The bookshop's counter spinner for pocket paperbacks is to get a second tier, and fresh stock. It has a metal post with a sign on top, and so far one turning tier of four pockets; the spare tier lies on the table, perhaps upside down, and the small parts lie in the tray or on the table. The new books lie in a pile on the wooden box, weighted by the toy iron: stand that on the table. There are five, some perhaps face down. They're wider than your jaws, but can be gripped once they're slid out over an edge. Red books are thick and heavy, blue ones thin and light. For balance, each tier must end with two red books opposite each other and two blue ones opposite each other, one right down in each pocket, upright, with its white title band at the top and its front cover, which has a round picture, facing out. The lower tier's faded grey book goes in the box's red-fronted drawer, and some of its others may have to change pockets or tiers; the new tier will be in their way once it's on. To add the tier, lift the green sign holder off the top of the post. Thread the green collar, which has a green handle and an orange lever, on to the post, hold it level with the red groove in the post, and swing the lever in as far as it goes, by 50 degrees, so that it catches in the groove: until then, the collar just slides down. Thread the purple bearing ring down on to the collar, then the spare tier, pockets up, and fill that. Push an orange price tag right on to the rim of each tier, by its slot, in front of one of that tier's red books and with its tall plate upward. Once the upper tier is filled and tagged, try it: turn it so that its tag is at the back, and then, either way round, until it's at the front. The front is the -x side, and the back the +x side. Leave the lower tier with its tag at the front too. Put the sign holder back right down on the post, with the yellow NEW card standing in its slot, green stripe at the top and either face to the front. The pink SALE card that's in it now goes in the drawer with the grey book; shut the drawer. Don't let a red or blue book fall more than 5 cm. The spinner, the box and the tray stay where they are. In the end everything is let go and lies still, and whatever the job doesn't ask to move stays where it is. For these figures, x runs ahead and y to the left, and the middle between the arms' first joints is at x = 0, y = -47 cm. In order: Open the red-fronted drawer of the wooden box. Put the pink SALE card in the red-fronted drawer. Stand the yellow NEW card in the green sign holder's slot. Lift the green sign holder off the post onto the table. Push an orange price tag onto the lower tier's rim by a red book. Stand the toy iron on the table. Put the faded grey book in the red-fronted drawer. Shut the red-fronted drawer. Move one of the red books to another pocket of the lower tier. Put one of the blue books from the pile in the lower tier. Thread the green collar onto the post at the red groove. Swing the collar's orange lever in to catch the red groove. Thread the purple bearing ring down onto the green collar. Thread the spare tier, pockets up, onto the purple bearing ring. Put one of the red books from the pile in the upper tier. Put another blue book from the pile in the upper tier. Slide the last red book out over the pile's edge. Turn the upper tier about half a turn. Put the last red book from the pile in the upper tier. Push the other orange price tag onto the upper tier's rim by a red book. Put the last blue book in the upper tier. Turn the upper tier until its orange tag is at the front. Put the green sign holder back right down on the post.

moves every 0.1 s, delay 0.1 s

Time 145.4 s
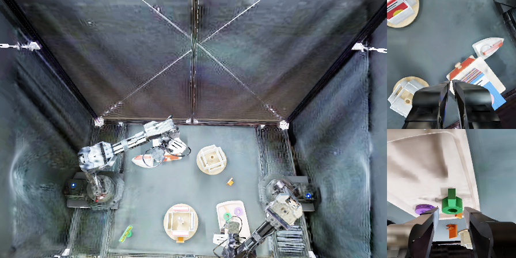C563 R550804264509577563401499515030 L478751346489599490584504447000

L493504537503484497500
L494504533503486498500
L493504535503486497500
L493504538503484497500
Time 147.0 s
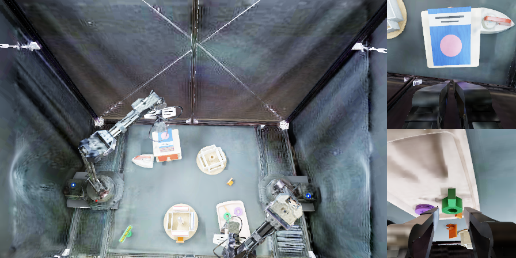C563 R550804264509577563401499515030 L467758388503600498600498510000

L500525507498498502500
L501522504
L501521503
L501520503
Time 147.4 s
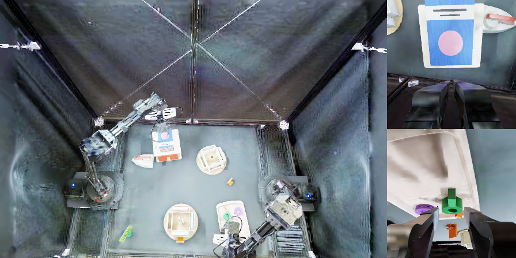C563 R550804264509577563401499515030 L467763389501600498599499512000

L501520503
L501519503
L501517503
L501514503
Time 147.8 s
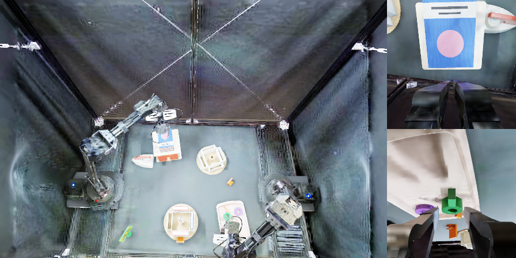C563 R550804264509577563401499515030 L466766389501600498599499512000

L501513503
L501512503
L501511503
L501511503
L501511503
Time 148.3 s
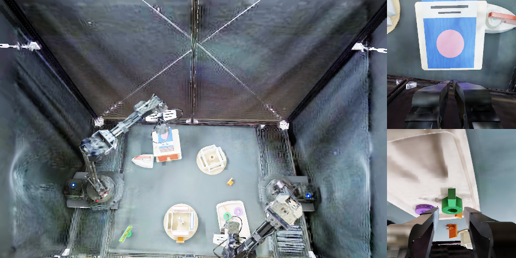C563 R550804264509577563401499515030 L466767389501600498599499512000

L501508503
L500505502
L500502502
hold
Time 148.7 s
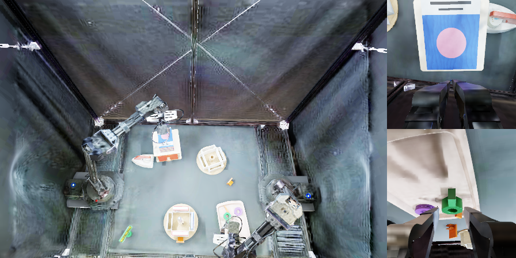C563 R550804264509577563401499515030 L467769390500600497599500512000

hold
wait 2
L501501496
L501502491
L502502486
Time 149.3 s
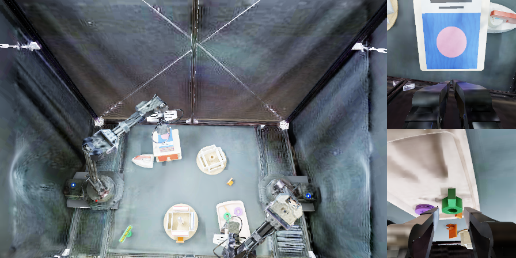C563 R550804264509577563401499515030 L467770390500600496599501513000

L503498483
L504495479
L505494479
L504494480
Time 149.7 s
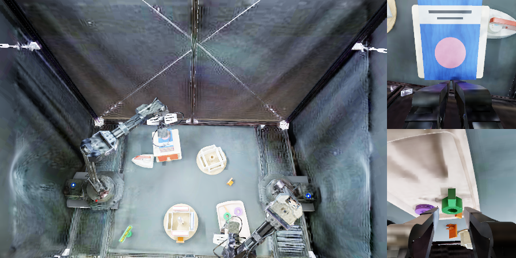C563 R550804264509577563401499515030 L467772386499600496599501514000

L504496480
L504495483
L504494487501501498500
L502488499
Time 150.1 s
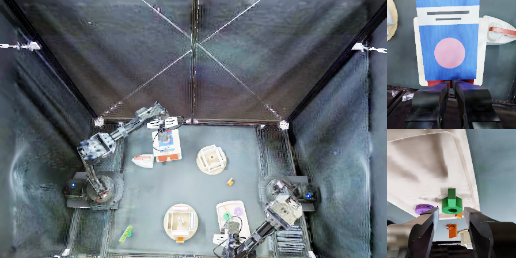C563 R550804264509577563401499515030 L468771381500600496599501514000

L499481509
L498465517
L496455525
L497467518
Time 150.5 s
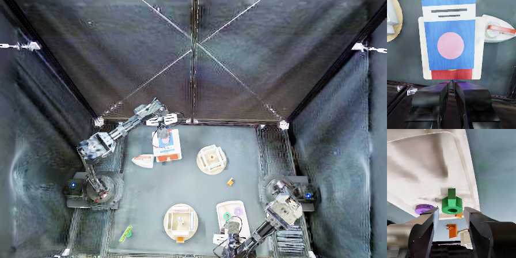C563 R550804264509577563401499515030 L467764384501600497599500514000

L499484508
L502494501
L503497500
L502497500
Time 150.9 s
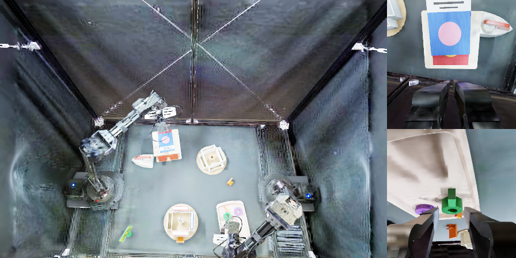C563 R550804264509577563401499515030 L466758388501600497599500515000

L502497500
L502498499
L502499499
hold
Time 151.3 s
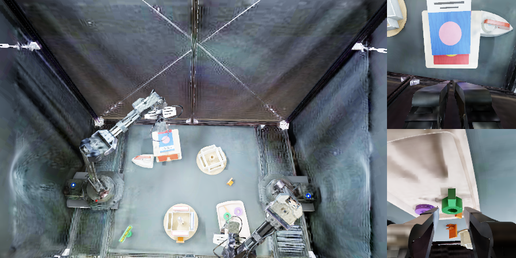C563 R550804264509577563401499515030 L467758388501600497599499514000

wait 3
L500499495503504504500
L500499492506507506500
L500498485510511509500
L499497482512513511500
L497495480513515511500
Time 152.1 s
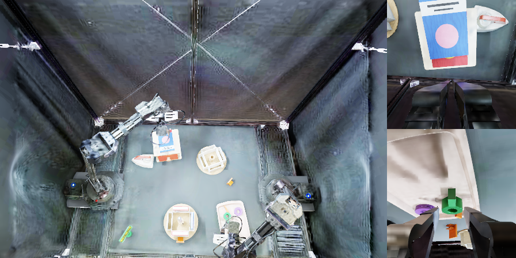C563 R550804264509577563401499515030 L467758385493600505600506505000

L496496480514515511500
L495496481514515512529
L495497482514515512529
L494498483514514512520
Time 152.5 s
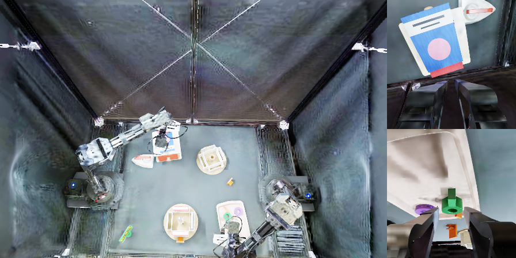C563 R550804264509577563401499515030 L468757378483596523597520488017

L494498483514514512500
L494498483514514512500
L495499483514515512500
L495500483515515512500
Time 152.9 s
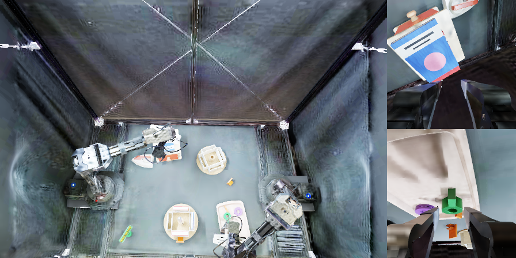C563 R550804264509577563401499515030 L467757371475588541590536476028

L495500484515515512500
L495501484515514512500
L495500484515514512500
L495500484515515511500
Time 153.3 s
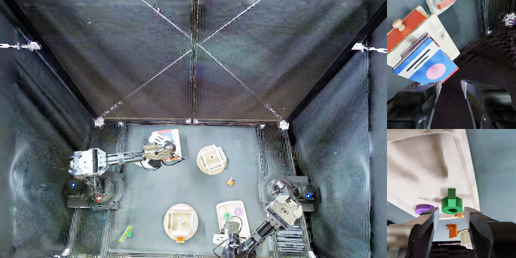C563 R550804264509577563401499515030 L467757365473576560579553468028

L496501484514515512500
L496502484514515512500
L496503485515515512500
L496502485515515512500
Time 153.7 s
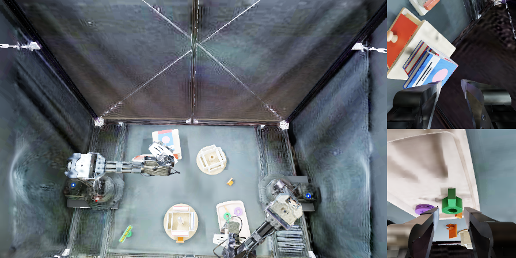C563 R550804264509577563401499515030 L466758358477562575564568464028

L496502485515515512500
L497503485516515512500
L497505485516515513500
L498506485516515513500
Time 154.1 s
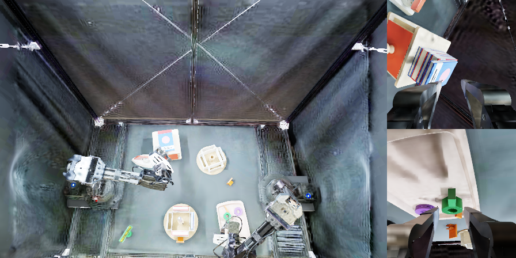C563 R550804264509577563401499515030 L466760353483548586550579466028

L498508486516515514500
L498510487516515514500
L499511487515515513500
L501513490515515513500
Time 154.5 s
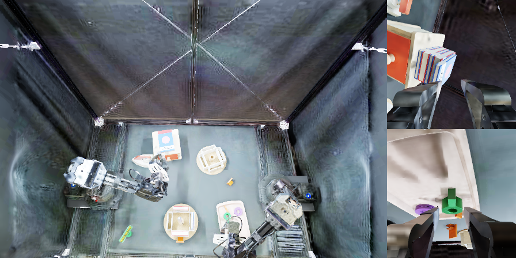C563 R550804264509577563401499515030 L466762347496529596531591473028

L502515492516515514500
L500511497512510510500
L501510502511509509500
L502510507511510509500
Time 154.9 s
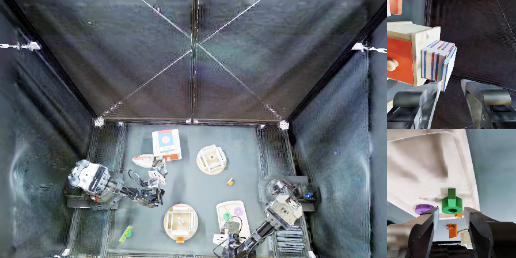C563 R550804264509577563401499515030 L468766344508516598517597483028

L502510508510510510500
L500507507507506507500
L499506508506505507500
L499506509507506507500
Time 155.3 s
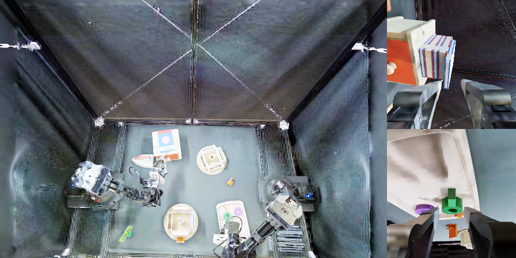C563 R550804264509577563401499515030 L469768345516508598509599490028

L499506511508507508500
L498506512508507508500
L498505510507505507500
L497505507505503505500
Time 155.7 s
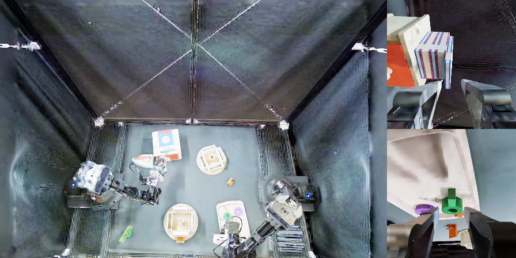C563 R550804264509577563401499515030 L470769347523503597503600496028

L497504504503502504500
L496503503503501504500
L496503504502501503500
L496503504502500503500
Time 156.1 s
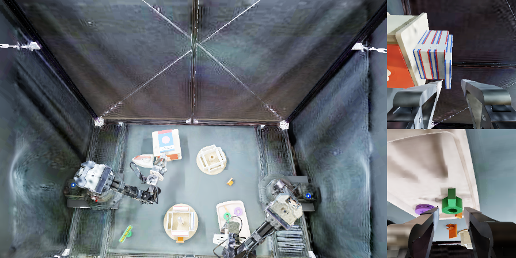C563 R550804264509577563401499515030 L470769348525501597502600498028

L496502503
L498501501
hold
hold
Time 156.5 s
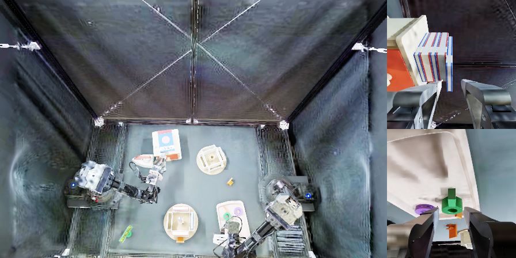C563 R550804264509577563401499515030 L469770348525500597500600500028

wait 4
L501501507
L503501513500501501500
L503501513
L503501511
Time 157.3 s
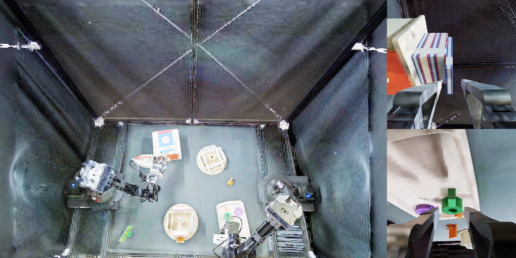C563 R550804264509577563401499515030 L470770351525500597499600500028

L504500509
L503500509
L503500508
L503500505
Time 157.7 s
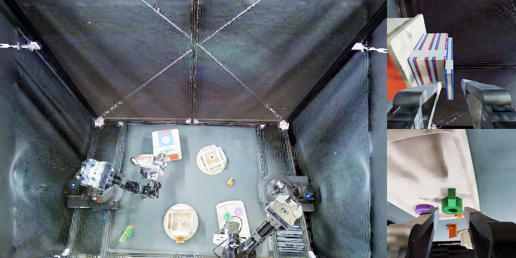C563 R550804264509577563401499515030 L470770355525500597499600500028

L503500505
L504500506
L503500506
L502500504
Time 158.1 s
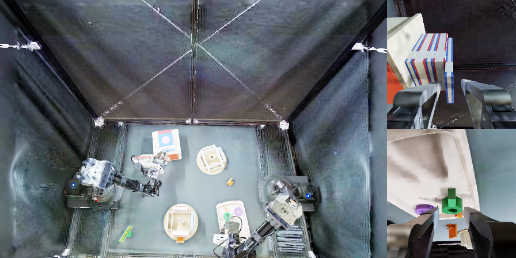C563 R550804264509577563401499515030 L471770357525500597498600500028

L502500501
L502500500
L503500499
L502500499500501499472
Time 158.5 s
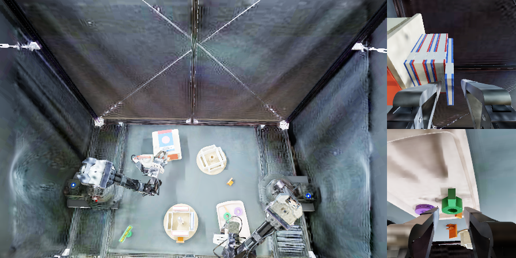C563 R550804264509577563401499515030 L471770357525500597498600500028

L502499499499500499472
L501499499499500499485
L501499500500500499490
L501499500500500499490
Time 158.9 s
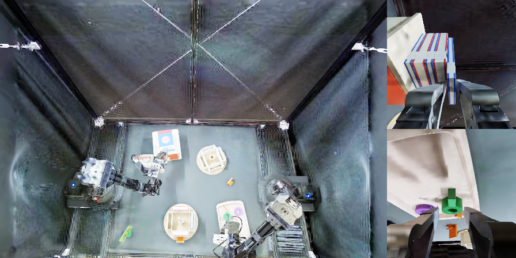C563 R550804264509577563401499515030 L471770357526500597498600500011

L501499500500500499490
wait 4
L501494497
L501488493
L501479485499499498490
L503473478498498496490
L503470472495495491490
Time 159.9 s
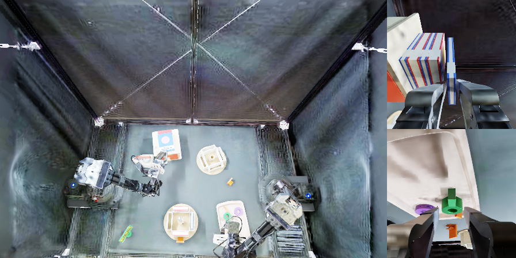C563 R550804264509577563401499515030 L471767355524501597500600499011

L502469470492491487490
L502471467490489485490
L502472464489489484490
L501476462489489484490
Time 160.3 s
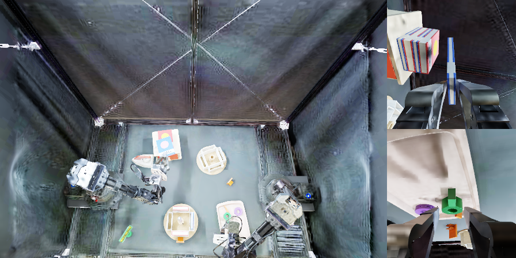C563 R550804264509577563401499515030 L473757345514508599515598490011

L501478461489489484490
L500486474493493489490
L501489473493493490490
L501490467492491488490
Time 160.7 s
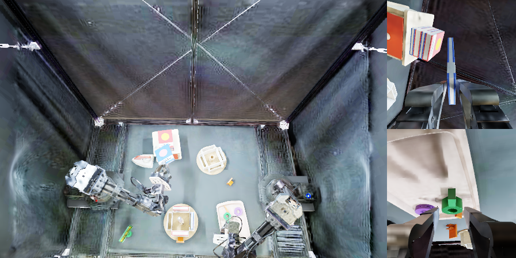C563 R550804264509577563401499515030 L473751333505517598533593482011

L502492474494494490490
L502493470493494490490
L502492466492491488490
L501493474494493491490
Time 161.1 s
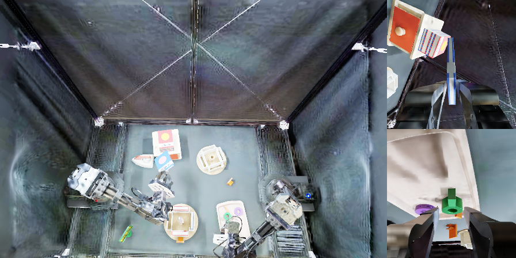C563 R550804264509577563401499515030 L474748324498526597547585478011

L501495470493494490490
L502496465491492487490
L501496473494494490490
L501497470493494490490
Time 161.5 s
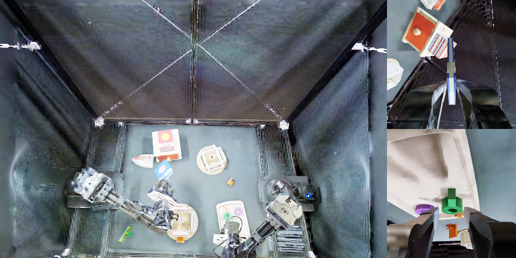C563 R550804264509577563401499515030 L474747313493535593560576476011

L502498465491491487490
L501498473493493491490
L501500470493494490490
L501501465491492487490
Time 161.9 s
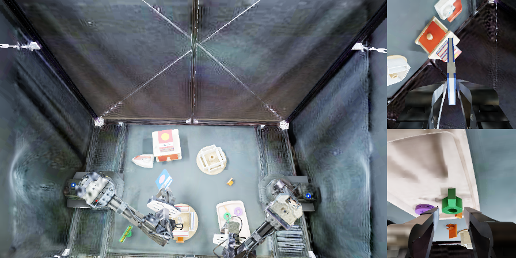C563 R550804264509577563401499515030 L475747303489544589571566477011

L501500473493494490490
L500502470493494490490
L501505465491491488490
L501503473493494491490
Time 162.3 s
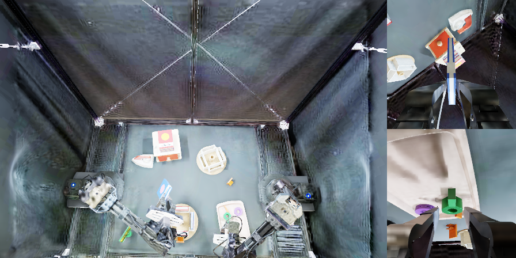C563 R550804264509577563401499515030 L476748293487553584582553479011

L500505471492494490490
L500509466491492487490
L500507473493494490490
L500510473492494490490
